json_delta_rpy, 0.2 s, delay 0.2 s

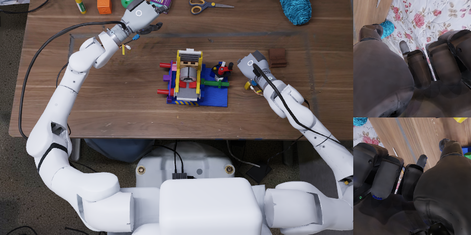R 506 -230 151, 32 -32 -89, -93 -31 -22, 31, tips -58 -148 230, -56 -186 229, -25 -142 130, -7 -151 124, 12 -154 121. L 673 89 262, 55 -38 -74, 62 -41 67, 37, tips -55 142 227, -56 189 228, -20 146 129, -1 148 123, 18 153 118. Camera -14 54 1279, 29 -1 -96, -2 -100 0

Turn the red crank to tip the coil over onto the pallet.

{"right": {"position": {"x": 2.0, "y": 4.4, "z": 4.4}, "rotation": {"roll": 7.9, "pitch": 1.1, "yaw": -1.2}, "grip": 0.35}, "left": {"grip": 0.40}}
